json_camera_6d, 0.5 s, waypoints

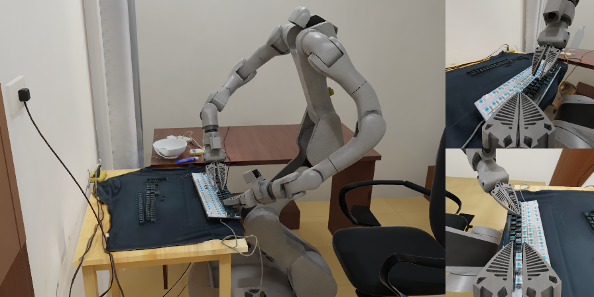R -19 165 1949, 13 96 -24, -98 8 -20, 22. L 15 213 1842, -69 25 68, 63 -27 73, 0. Camera 874, 0 -94 -34
{"right": {"position": [-0.019, 0.165, 1.949], "rotation": [0.172, -0.262, -0.950, -0.977, 0.080, -0.199], "gripper": 0.022}, "left": {"position": [0.015, 0.213, 1.842], "rotation": [-0.364, -0.931, -0.028, 0.627, -0.267, 0.732], "gripper": 0.000}}

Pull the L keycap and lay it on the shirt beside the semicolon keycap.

{"right": {"position": [-0.019, 0.168, 1.950], "rotation": [0.177, -0.262, -0.949, -0.976, 0.078, -0.203], "gripper": 0.022}, "left": {"position": [0.015, 0.213, 1.842], "rotation": [-0.364, -0.931, -0.027, 0.627, -0.267, 0.732], "gripper": 0.000}}
